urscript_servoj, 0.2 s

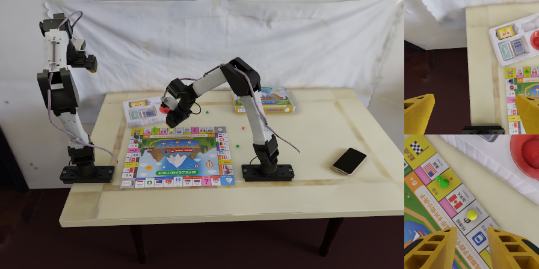R joints 53 115 75 -21 1 0, 288 31 55, 30 39 -87, 80 -60 0, 35. L joints 12 76 99 -85 7 12, 270 389 329, 48 -1 -87, -3 -100 0, 94. Camera -917 -80 923, 79 -1 -61, -1 -100 0
servoj([0.9218, 2.0036, 1.3130, -0.3651, 0.0119, -0.0071]) # right
rq_move(161) # right
servoj([0.2142, 1.3200, 1.7199, -1.4787, 0.1254, 0.2150]) # left
rq_move(0) # left

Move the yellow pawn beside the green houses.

servoj([0.9210, 2.0171, 1.3156, -0.3524, 0.0098, -0.0035]) # right
rq_move(159) # right
